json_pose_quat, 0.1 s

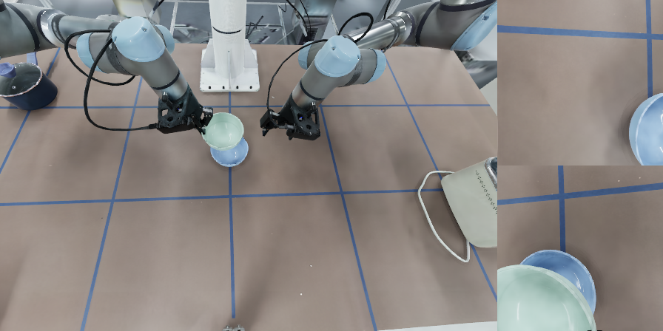R 427 -91 154, 0 24 -97, -1 -97 -24, 3. L 443 146 135, -1 -25 -97, -2 -97 25, 88. Camera 808 5 708, -42 7 -91, 6 100 5
{"right": {"position": [0.427, -0.091, 0.154], "rotation": [0.122, -0.992, 0.006, 0.001], "gripper": 0.003}, "left": {"position": [0.443, 0.146, 0.135], "rotation": [0.127, 0.992, -0.010, -0.003], "gripper": 0.088}}

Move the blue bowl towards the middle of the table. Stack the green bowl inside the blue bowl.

{"right": {"position": [0.432, -0.085, 0.134], "gripper": 0.000}, "left": {"position": [0.443, 0.147, 0.136], "rotation": [0.126, 0.992, -0.010, -0.003], "gripper": 0.087}}
